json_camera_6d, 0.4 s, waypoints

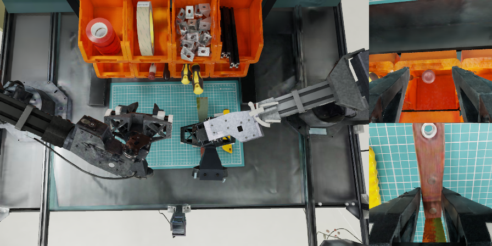R 61 47 732, -2 17 99, -100 -1 -2, 20. L -100 -40 608, 3 -52 85, -100 -9 -2, 42. Camera 798, 3 -17 -99
{"right": {"position": [0.061, 0.047, 0.732], "rotation": [-0.009, 0.986, -0.167, -1.000, -0.012, -0.016], "gripper": 0.020}, "left": {"position": [-0.100, -0.040, 0.608], "rotation": [-0.091, 0.848, 0.521, -0.995, -0.094, -0.021], "gripper": 0.042}}

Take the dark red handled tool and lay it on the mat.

{"right": {"position": [0.070, 0.052, 0.777], "rotation": [0.018, 0.989, -0.149, -1.000, 0.016, -0.014], "gripper": 0.000}, "left": {"position": [-0.087, -0.100, 0.615], "rotation": [-0.050, 0.904, 0.425, -0.999, -0.036, -0.040], "gripper": 0.042}}
